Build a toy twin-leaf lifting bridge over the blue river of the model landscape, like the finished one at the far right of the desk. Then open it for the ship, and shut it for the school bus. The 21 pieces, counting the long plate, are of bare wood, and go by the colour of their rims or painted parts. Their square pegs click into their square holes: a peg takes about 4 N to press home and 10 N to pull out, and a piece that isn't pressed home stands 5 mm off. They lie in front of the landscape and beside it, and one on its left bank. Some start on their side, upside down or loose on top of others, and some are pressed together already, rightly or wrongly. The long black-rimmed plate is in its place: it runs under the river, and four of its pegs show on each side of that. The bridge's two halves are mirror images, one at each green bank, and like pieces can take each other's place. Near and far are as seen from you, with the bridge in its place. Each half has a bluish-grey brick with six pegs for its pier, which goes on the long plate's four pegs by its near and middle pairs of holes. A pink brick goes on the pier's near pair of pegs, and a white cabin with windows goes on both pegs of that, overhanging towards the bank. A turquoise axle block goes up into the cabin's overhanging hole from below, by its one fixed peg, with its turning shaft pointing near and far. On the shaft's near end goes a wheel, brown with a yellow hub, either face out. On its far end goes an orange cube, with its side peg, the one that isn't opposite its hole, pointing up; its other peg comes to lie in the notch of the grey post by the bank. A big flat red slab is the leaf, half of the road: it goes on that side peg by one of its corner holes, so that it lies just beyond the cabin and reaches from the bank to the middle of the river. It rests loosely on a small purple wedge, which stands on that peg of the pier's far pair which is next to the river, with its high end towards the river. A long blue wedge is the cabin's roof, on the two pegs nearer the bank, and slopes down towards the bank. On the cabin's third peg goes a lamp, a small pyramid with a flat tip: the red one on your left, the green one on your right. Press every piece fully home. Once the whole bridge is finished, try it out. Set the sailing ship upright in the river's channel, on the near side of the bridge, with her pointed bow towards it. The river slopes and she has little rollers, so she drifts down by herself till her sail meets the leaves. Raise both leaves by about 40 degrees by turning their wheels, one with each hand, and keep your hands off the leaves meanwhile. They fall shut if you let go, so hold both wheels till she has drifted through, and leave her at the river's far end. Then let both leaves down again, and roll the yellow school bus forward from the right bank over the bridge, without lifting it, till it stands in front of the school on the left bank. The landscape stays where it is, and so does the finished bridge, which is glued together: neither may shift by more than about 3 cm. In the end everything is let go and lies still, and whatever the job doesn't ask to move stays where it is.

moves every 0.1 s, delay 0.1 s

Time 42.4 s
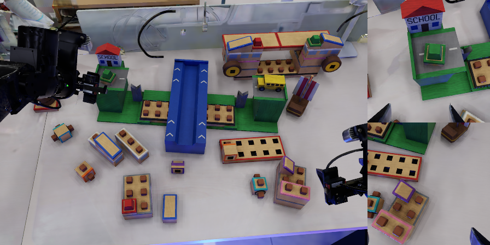C556 R577635319481572567596500527086 L447635374514578561597502475052

R498498503 L513508521485504503500
R499498502 L509514511490503502500
L505509503495502501500
L502502498
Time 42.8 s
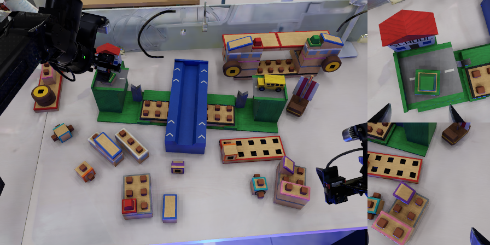C556 R577635320481571567596500528086 L450640381514586549596501471052

L501498497
L501497498
L501497498
L501497498
L501498498
L501498499
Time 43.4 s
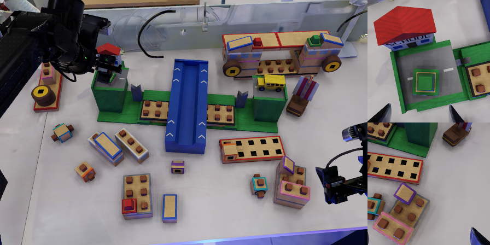C556 R577635320480571568596500528086 L451640381514587548596501471052

L501498499
L500498499
hold
hold
hold
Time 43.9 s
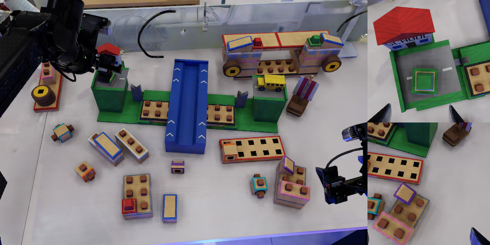C556 R577635320480571568596500528086 L451639381514587548596501470052

hold
L503509505
L506518510500501499500
L507525515
L506528515
L504523512
